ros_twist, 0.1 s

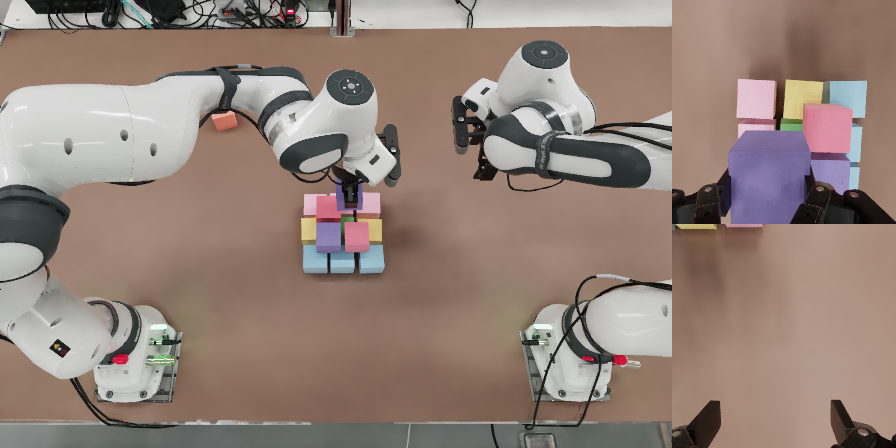R 386 -305 191, 1 -2 -100, 100 -1 1, 86. L 294 2 213, 0 -2 -100, -100 -3 0, 54. Camera -93 29 1035, 35 0 -94, 0 -100 0

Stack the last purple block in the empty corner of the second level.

right_twist: {linear: {x: -0.002, y: 0.001, z: 0.003}, angular: {x: 0.00, y: 0.00, z: 0.00}}
right_gripper: {position: 0.086}
left_twist: {linear: {x: -0.007, y: -0.011, z: -0.055}, angular: {x: -0.04, y: -0.03, z: -0.02}}
left_gripper: {position: 0.014}
